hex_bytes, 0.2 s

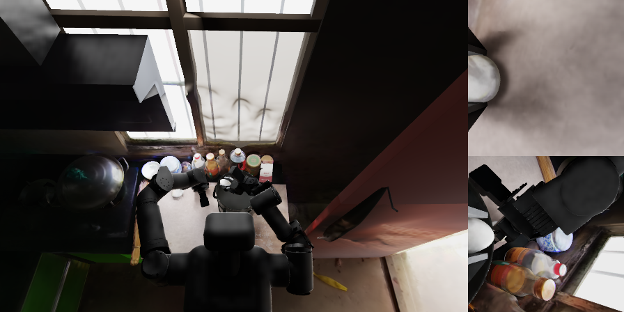R -32 1205 529, -70 61 39, 48 0 88, 39. L -182 1443 592, -6 98 21, -96 0 -28, 49. Camera 1470, 1 87 49, 100 -1 0

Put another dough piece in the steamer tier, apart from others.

6F48068DC7FE8077FBA537FB8027FF8008008008D8
